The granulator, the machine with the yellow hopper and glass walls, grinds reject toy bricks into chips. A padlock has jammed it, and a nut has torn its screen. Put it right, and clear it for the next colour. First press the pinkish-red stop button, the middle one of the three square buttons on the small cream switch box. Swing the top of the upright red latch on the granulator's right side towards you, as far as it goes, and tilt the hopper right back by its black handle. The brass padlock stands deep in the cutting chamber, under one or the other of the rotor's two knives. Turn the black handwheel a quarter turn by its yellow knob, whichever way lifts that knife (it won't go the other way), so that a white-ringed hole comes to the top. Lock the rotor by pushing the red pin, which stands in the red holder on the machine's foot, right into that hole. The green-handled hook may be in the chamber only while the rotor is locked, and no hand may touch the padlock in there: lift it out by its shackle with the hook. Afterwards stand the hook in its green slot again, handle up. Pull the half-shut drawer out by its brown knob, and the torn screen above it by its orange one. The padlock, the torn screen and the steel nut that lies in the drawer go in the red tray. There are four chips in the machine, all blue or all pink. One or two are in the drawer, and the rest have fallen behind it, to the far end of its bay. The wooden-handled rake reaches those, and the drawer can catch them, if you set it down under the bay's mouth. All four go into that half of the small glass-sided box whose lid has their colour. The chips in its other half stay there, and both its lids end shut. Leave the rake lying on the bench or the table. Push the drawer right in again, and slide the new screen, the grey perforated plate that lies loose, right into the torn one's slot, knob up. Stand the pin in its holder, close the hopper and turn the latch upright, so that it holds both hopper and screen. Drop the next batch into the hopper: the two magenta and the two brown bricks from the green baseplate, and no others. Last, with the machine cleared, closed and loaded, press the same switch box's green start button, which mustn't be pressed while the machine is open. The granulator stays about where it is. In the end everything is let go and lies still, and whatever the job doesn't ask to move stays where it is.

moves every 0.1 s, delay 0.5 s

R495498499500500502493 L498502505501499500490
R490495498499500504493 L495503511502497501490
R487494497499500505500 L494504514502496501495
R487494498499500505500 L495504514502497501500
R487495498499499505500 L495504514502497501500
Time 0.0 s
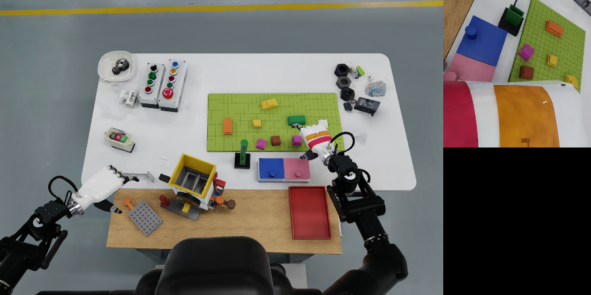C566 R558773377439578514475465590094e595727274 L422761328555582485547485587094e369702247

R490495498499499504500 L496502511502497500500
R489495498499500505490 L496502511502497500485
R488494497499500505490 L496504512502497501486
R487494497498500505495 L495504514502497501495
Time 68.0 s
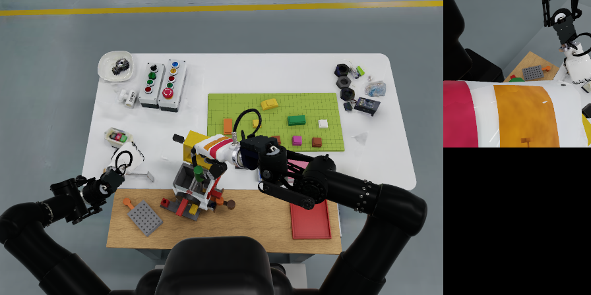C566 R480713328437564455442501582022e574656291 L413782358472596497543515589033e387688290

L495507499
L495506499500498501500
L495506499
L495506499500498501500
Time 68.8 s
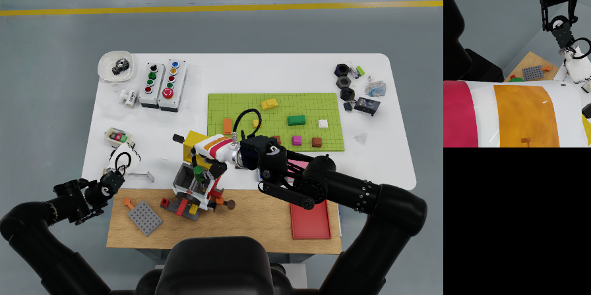C566 R480713328437564455442501582022e574656291 L409786359471596496537515592033e388691292

L493506497
L495505499500498501500
L496505499
L496505499
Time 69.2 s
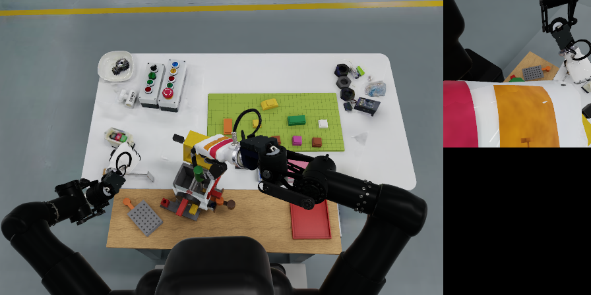C566 R480713328437564455442501582022e574656291 L408787360470595497535514592033e388693292

L496505499500499501500
L497505498
L498504498
L498502499
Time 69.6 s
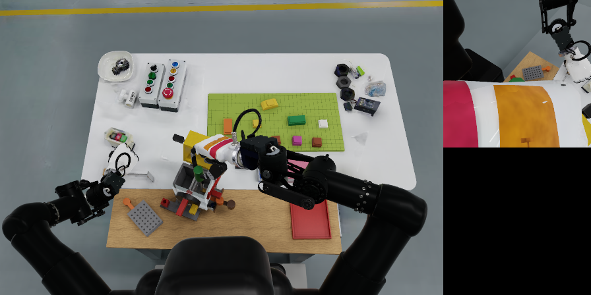C566 R480713328437564455442501582022e574656291 L406789359469595496533515593033e388694292

L498502499
L499502498
L499502498
L499502498
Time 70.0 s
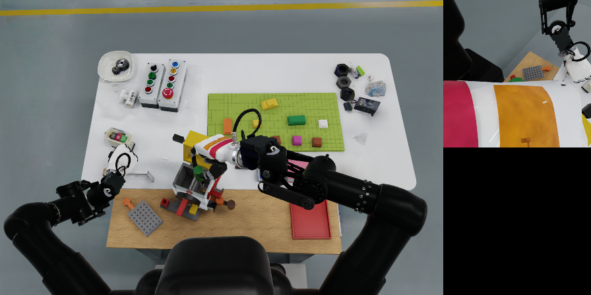C566 R480713328437564455442501582022e574656291 L405790359468595496532515594033e388695293

hold
hold
hold
R499510499501501500490
R498520498502503500490
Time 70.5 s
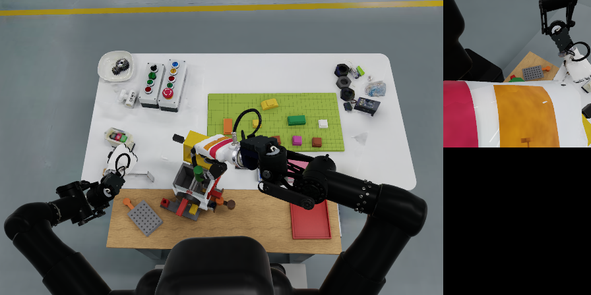C566 R480713328437564455442501582022e574656291 L405790359468595496532515594033e388695293

R500529498
R501531498
R501529499
R501527499
R501521501
R501516502
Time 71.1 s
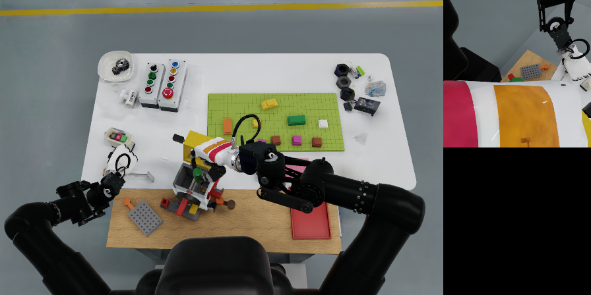C566 R479718328436564458444499583022e574657292 L405790359468595496532515594033e388695293

R501508507
R502503512
R502497510
R502492506
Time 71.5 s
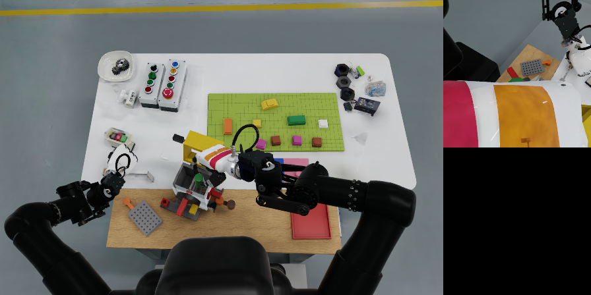C566 R479728328436565458444499583022e573661295 L405790359468595496532515594033e388695293

R501487503
R500484503
R499482502
R498479503
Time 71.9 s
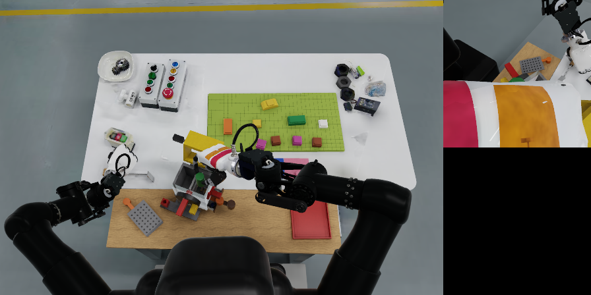C566 R480731331436564458444500583022e573663296 L405790359468595496532515594033e388695293

R499474504
R500471503
R500468503
R500468503
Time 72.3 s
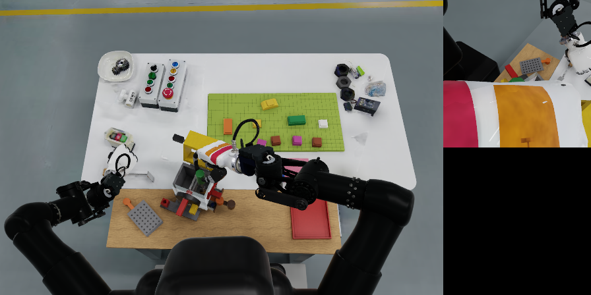C566 R480727331437564457444500583022e573661295 L405790359468595496532515594033e388695293

R500468503
R501468503
R501479503
R500491503
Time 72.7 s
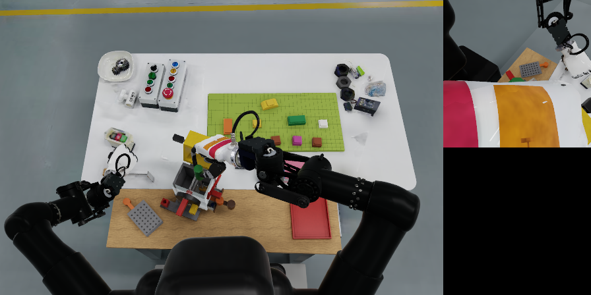C566 R479717331437564457444501583022e573658293 L405790359468595496532515594033e388695293

hold
hold
hold
hold
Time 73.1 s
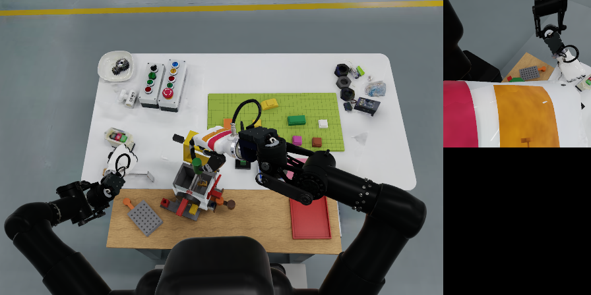C566 R479706332437564457444500583022e573654290 L405790359468595496532515594033e388695293

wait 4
R513495499
R526491498501499500490
R535490498
R537492497
R524496499
R524501499
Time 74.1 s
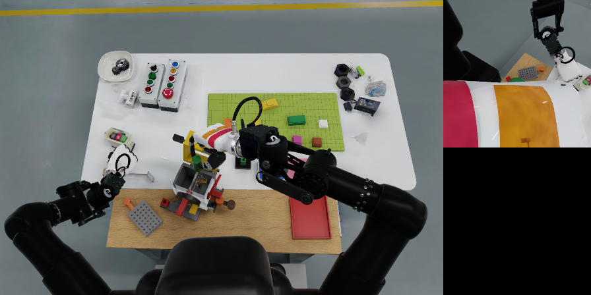C566 R480704332436564457444500583022e574654289 L405790359468595496532515594033e388695293

R531506497499501500490
R524505500
R522509500499503500490
R528514499500503500490
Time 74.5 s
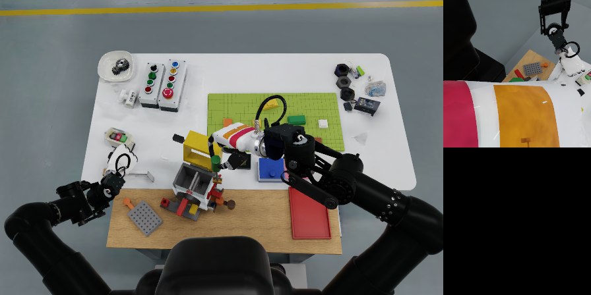C566 R492701331437565458444499583022e583654283 L405790359468595496532515594033e388695293

R522511500
R520513501499502500490
R525518501499503500490
R520515500
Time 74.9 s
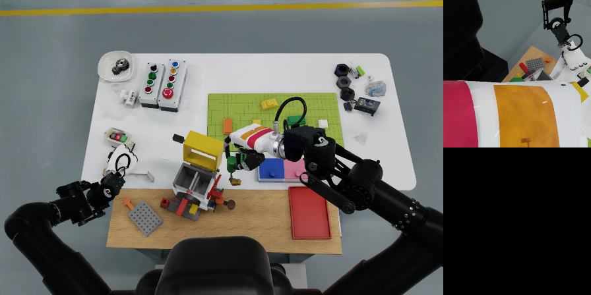C566 R502702330436565458445499583022e590657278 L405790359468595496532515594033e388695293

R519516500500502500490
R524521502501502500490
R519517501
R519516500499502501490
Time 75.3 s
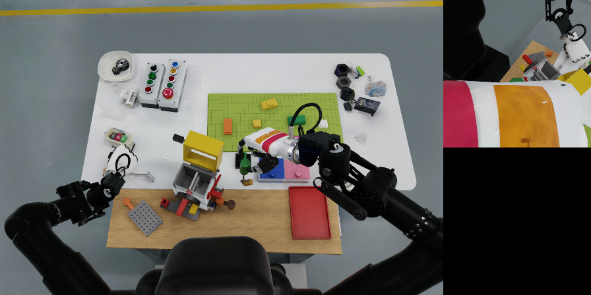C566 R511707330435565461448499585022e595660274 L405790359468595496532515594033e388695293

R524520501500502500490
R519516501
R517516500499502501490
R523521501
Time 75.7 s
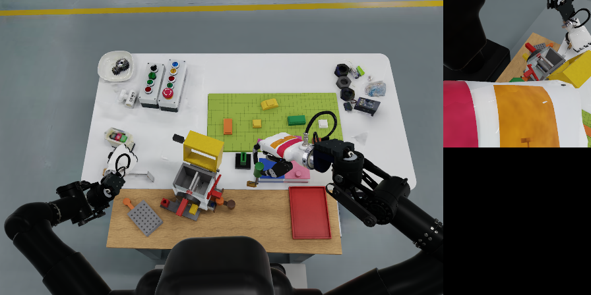C566 R520714331434565463450499587022e600664270 L405790359468595496532515594033e388695293

R519517501
R520516502499503500490
R524520502
R519516501
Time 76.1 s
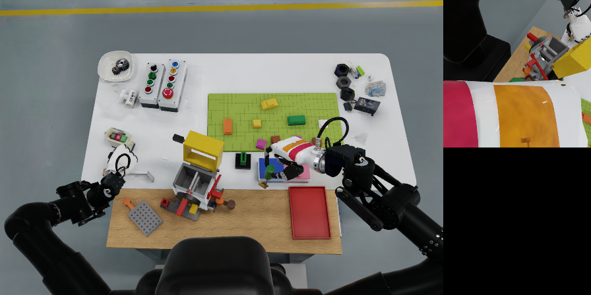C566 R527719331433565465453498588022e603666266 L405790359468595496532515594033e388695293

R519516501499503500490
R524520502499503500490
R520516501
R519516501499503500490e504508495
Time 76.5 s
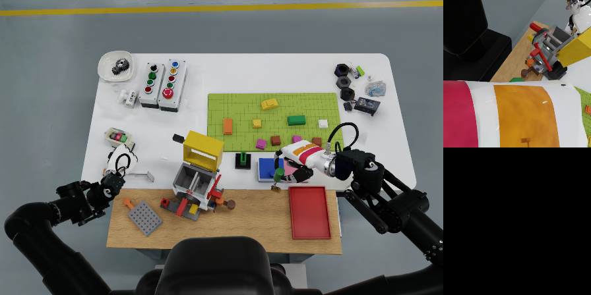C566 R535726332432565466454499589022e605669263 L405790359468595496532515594034e388695293

R523521502500503500490e505509495
R524522501499503501490
R523524501499503501490
R522526501500503500490
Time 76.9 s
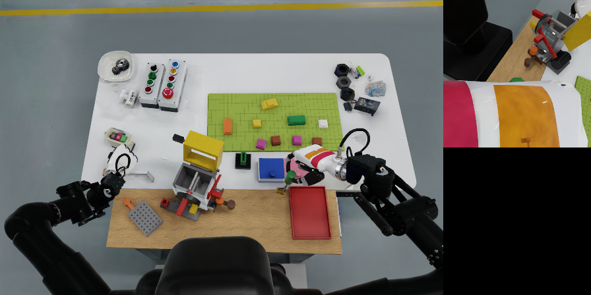C566 R543733332431565467456500590022e607671261 L405790359468595496532515594034e388695293

R521526500499503499490
R511523499
R504521499
R500518498
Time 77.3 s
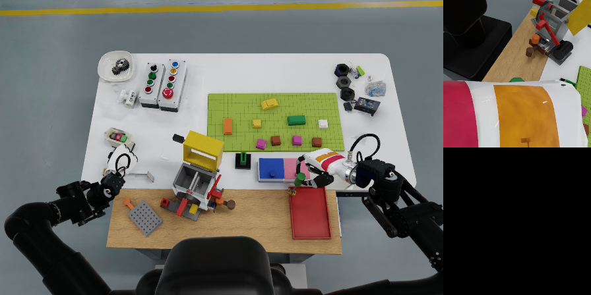C566 R552740333430565470459499591022e608673259 L405790359468595496532515594034e388695293

R500512498
R500510498
R500510499
R499510498
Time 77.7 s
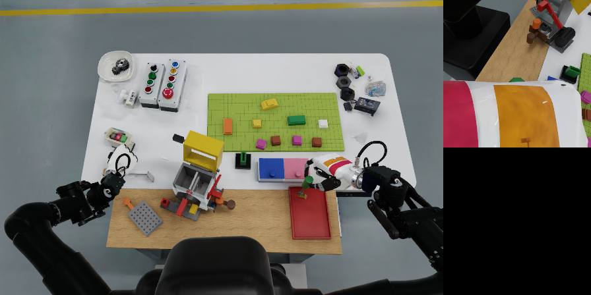C566 R558749334429565472462499593022e609675260 L405790359468595496532515594034e388695293

R499507498
R500506498
R500507499
R500509499
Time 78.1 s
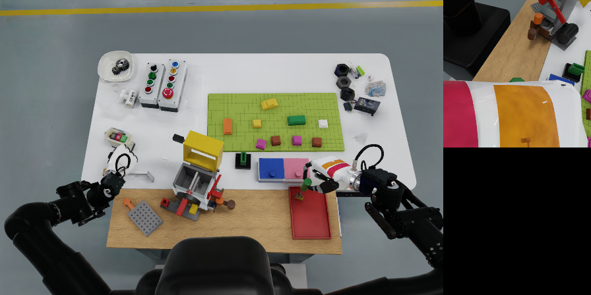C566 R558753334429565472462499593022e608676262 L405790359468595496532515594034e388695293

R500508498
R500505498
R500502498
R500502499
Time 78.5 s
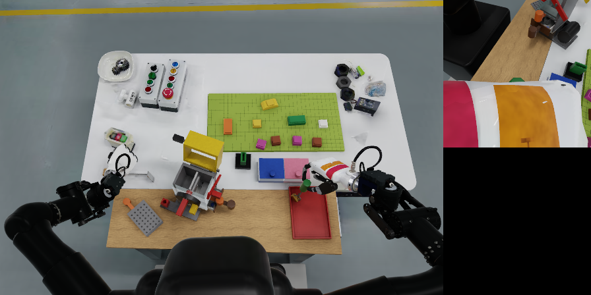C566 R558756334429565472462499593022e608677263 L405790359468595496532515594034e388695293

R500502499
R500502498
R499501499
hold
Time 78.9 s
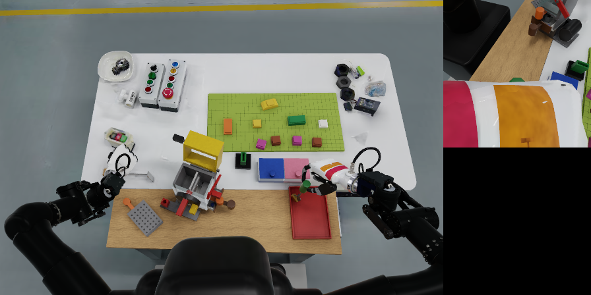C566 R558758334429565472462500593022e608677264 L405790359468595496532515594034e388695293

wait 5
R498499495
R496498491
R494493489
R493488490
R491477498
R490468506501499502490
R488475520502497502490
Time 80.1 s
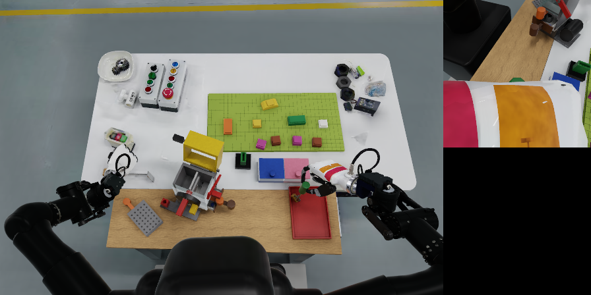C566 R557758332430565471462500593022e608677263 L405790359468595496532515594034e388695293

R487487530502496501490
R484492534501495501490
R488494522501497501490
R489496523502497499490
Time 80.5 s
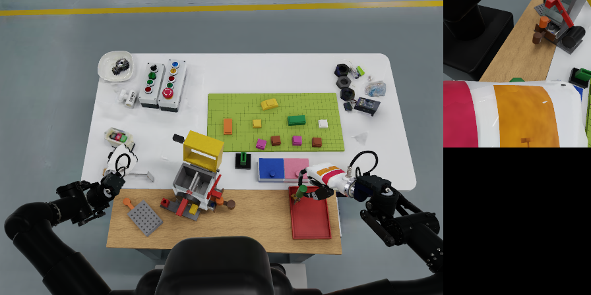C566 R554752329429564470462501592022e609676261 L405790359468595496532515594034e388695293

R488497530502497496490
R485495536503496496490
R490496524502497497490
R486497520501497498490
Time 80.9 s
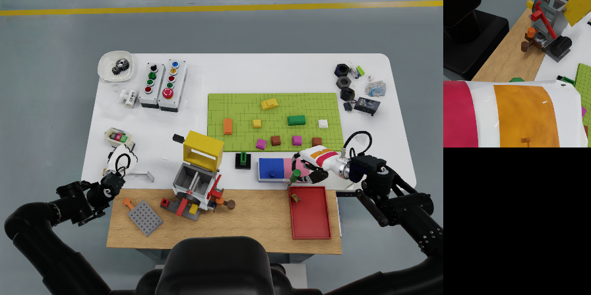C566 R549747340430563468457498590022e606676269 L405790359468595496532515594034e388695293

R479498524500496499490
R473498528500494500490e476511531
R483499518500496500490e484510519
R480500512499497501490
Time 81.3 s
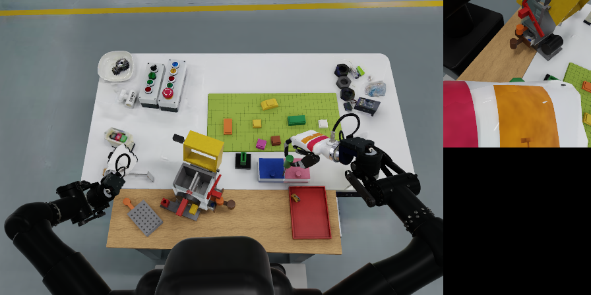C566 R544746351434567466453498588022e601677279 L405790359468595496532515594034e388695293

R473499513498495502490
R464497514498493503490
R476498510499496502490
R478498507500497501490
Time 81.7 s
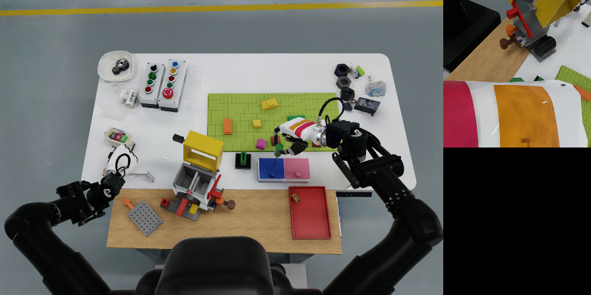C566 R537745360437568463448498585022e593679289 L405790359468595496532515594034e388695293

R478498507500497500490
R475497506500496501490
R480498506500497501490
R484498505500498500490
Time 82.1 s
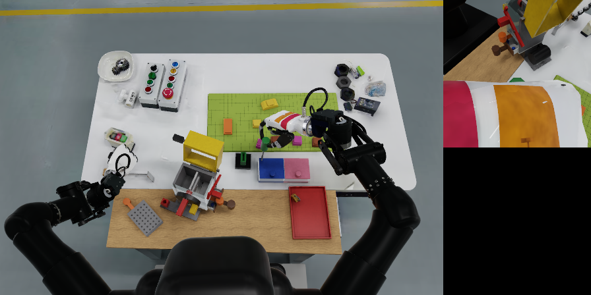C566 R527745365438565457442499582022e586682296 L405790359468595496532515594034e388695293

R490498503
R494501502e496508503
R496505502500499500490e497510502
R496506501
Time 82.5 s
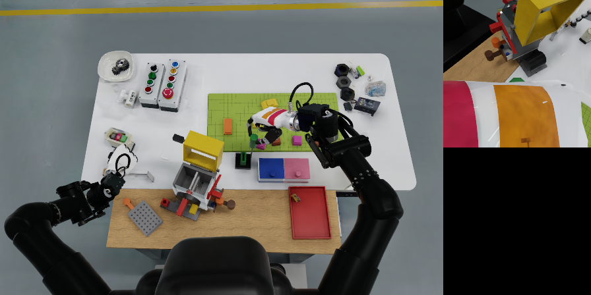C566 R518745367439565454439499579022e579684301 L405790359468595496532515594034e388695293

R496505501
R497505501
R497505502
R497504502
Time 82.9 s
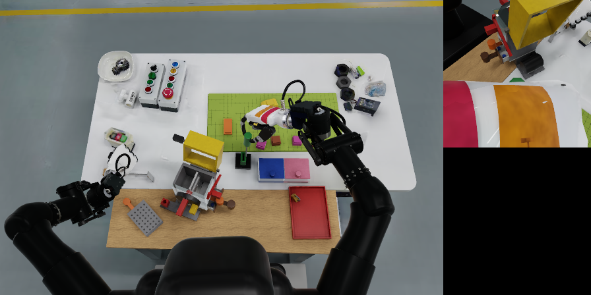C566 R514745368441565453437499578022e576685303 L405790359468595496532515594034e388695293

R499502501
hold
hold
hold
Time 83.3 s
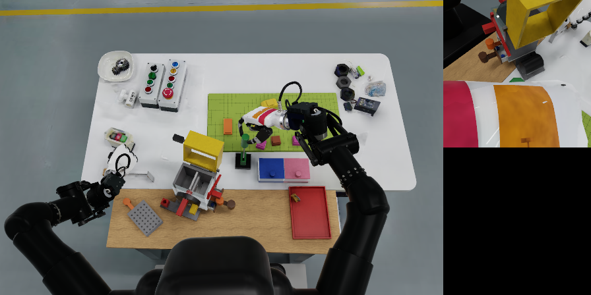C566 R512748368441565452437499577022e575688303 L405790359468595496532515594034e388695293

hold
R502503501500499500490
R503507501
R502510501
